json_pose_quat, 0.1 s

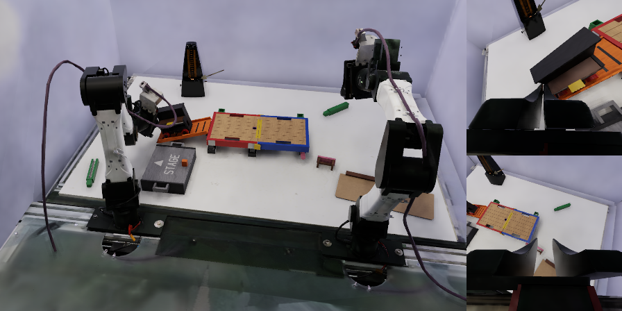R 346 -254 260, 85 32 -42, 36 -93 0, 33. L 392 334 61, 91 -32 -25, -37 -90 -21, 0. Camera -714 -79 863, 77 11 -63, 14 -99 0
{"right": {"position": [0.346, -0.254, 0.260], "rotation": [0.098, -0.827, -0.153, -0.532], "gripper": 0.033}, "left": {"position": [0.392, 0.334, 0.061], "rotation": [0.034, 0.761, -0.216, 0.610], "gripper": 0.000}}

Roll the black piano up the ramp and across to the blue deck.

{"right": {"rotation": [0.098, -0.828, -0.153, -0.531], "gripper": 0.034}, "left": {"position": [0.393, 0.318, 0.066], "rotation": [0.033, 0.763, -0.209, 0.611]}}
